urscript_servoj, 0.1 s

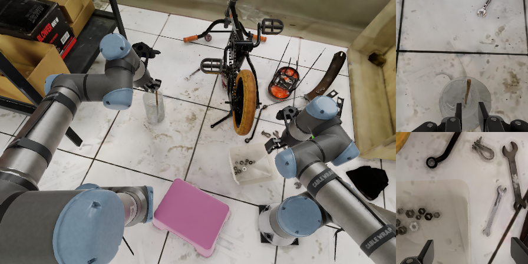R joints -64 -56 -146 -66 95 13, 261 -324 112, -1 10 -99, 22 -97 -10, 87. L joints -85 -74 -125 -55 82 13, 439 194 226, 29 -11 -95, -19 -98 6, 22. Camera -137 -13 978, 47 1 -88, 6 -100 2
servoj([-1.1141, -0.9856, -2.5457, -1.1440, 1.6651, 0.2204]) # right
rq_move(1) # right
servoj([-1.4921, -1.2910, -2.1748, -0.9568, 1.4328, 0.2340]) # left
rq_move(190) # left

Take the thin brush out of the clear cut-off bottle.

servoj([-1.1066, -0.9877, -2.5655, -1.1384, 1.6719, 0.2171]) # right
rq_move(192) # left
